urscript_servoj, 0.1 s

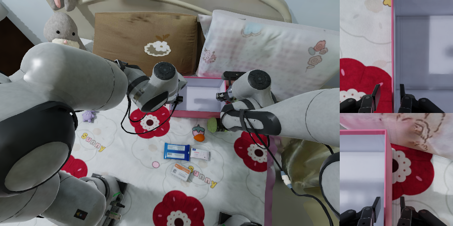R joints 3 18 11 -134 -22 169 21, 573 -150 105, 31 5 -95, 20 -98 2, 36. L joints -8 8 -12 -144 15 159 -46, 475 128 101, 17 1 -98, 19 -98 2, 35. Camera 104 23 867, 39 10 -92, 26 -97 0
servoj([0.0491, 0.3159, 0.1848, -2.3382, -0.3819, 2.9460, 0.3644]) # right
rq_move(153) # right
servoj([-0.1358, 0.1353, -0.2153, -2.5102, 0.2698, 2.7819, -0.7960]) # left
rq_move(154) # left

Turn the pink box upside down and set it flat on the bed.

servoj([0.0734, 0.3249, 0.1610, -2.3267, -0.4067, 2.9556, 0.3909]) # right
rq_move(152) # right
servoj([-0.1555, 0.1775, -0.1999, -2.4793, 0.3232, 2.7943, -0.8547]) # left
